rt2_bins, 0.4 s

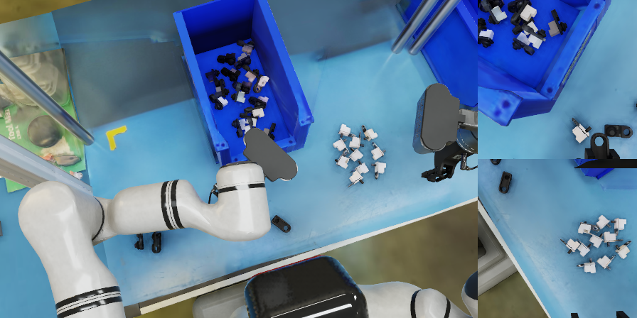R 216 -348 192, 0 0 -100, 86 -51 0, 47. L 259 26 118, 13 0 -99, -87 -48 -12, 19. Camera 134 53 908, 26 -8 -96, -30 -95 0

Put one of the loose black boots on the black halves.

0 128 128 128 128 128 128 68 137 188 91 125 141 129 255
